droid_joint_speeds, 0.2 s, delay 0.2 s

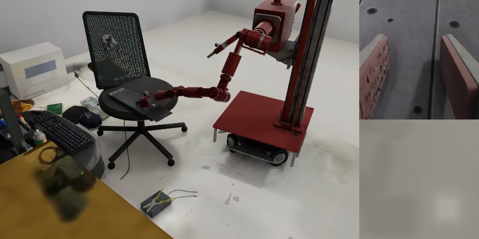R joints 112 -78 -85 -77 18 53 -9, 601 -399 460, 73 2 -68, 0 -100 -2, 94. L joints -100 -60 114 -71 -25 11 -9, 684 524 469, 86 -13 -49, -15 -99 0, 30. Torso joints 380. Base. Head 27 50. Camera -349 1898 1497, 39 -72 -56, -88 -48 0

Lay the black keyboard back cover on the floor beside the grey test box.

[0.00, 0.00, 0.00, 0.00, 0.00, 0.00, 0.00, 0.00, 0.02, 0.04, 0.00, -0.07, -0.01, 0.14, -0.05, 0.68, 0.000, 0.000, 0.000, 0.00, 0.00, 0.00]
